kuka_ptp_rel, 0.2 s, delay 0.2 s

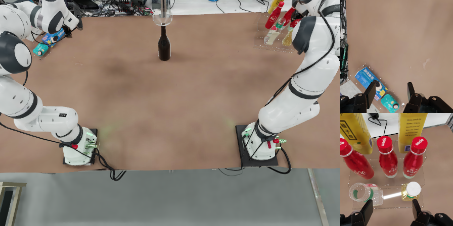R joints 13 14 -39 -117 31 152 -35, 631 -803 265, 43 -11 -90, -21 -98 2, 70. L joints -3 0 4 -131 28 148 56, 597 580 261, 32 26 -91, -90 -20 -38, 57. Camera -304 -4 1158, 37 -1 -93, -3 -100 -1

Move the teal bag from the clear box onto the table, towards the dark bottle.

R: PTP_REL {A1 -0.87, A2 0.15, A3 0.27, A4 0.09, A5 1.14, A6 -0.04, A7 -1.59}
R: GRIP(69.6)
L: PTP_REL {A1 1.28, A2 1.81, A3 1.43, A4 0.51, A5 1.78, A6 1.86, A7 -3.03}
L: GRIP(56.4)
